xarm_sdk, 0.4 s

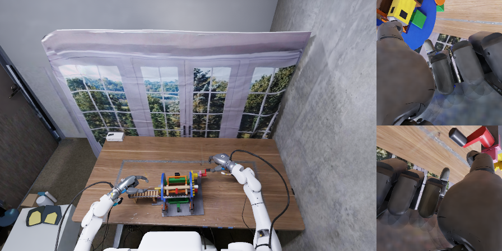R 601 -189 178, 14 26 -96, -98 -8 -17, 37, tips -74 -138 227, -72 -184 229, -35 -148 128, -15 -150 123, 1 -156 117. L 450 220 195, 4 -77 -64, 100 5 0, 43, tips -61 144 221, -60 196 222, -27 155 120, -5 155 118, 13 161 109. Camera -129 -55 1312, 70 1 -71, 1 -100 -1
right.set_servo_cartesian([600.6, -189.1, 178.4, -170.0, 14.1, -83.1])
right.set_gripper_position(334)
right.move_thumb(-74.2, -138.1, 227.3)
right.move_index(-72.4, -184.5, 228.7)
right.move_middle(-34.6, -147.5, 128.2)
right.move_ring(-14.8, -149.8, 122.6)
right.move_little(1.1, -155.9, 117.4)
left.set_servo_cartesian([450.3, 220.0, 195.5, 179.7, 50.2, 92.5])
left.set_gripper_position(382)
left.move_thumb(-61.0, 144.0, 221.2)
left.move_index(-59.8, 196.2, 221.6)
left.move_middle(-27.2, 155.2, 119.8)
left.move_ring(-5.1, 154.7, 117.7)
left.move_little(13.2, 160.9, 109.0)

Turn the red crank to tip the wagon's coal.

right.set_servo_cartesian([605.7, -192.3, 162.3, -169.6, 14.4, -83.8])
right.set_gripper_position(358)
right.move_thumb(-74.2, -138.2, 227.3)
right.move_index(-72.4, -184.4, 228.6)
right.move_middle(-34.6, -147.7, 128.1)
left.set_servo_cartesian([450.6, 219.9, 195.5, 179.8, 50.2, 92.6])
left.set_gripper_position(401)
left.move_thumb(-60.7, 144.7, 221.1)
left.move_index(-59.7, 196.0, 221.6)
left.move_middle(-27.1, 155.1, 119.9)
left.move_little(13.2, 161.0, 108.8)
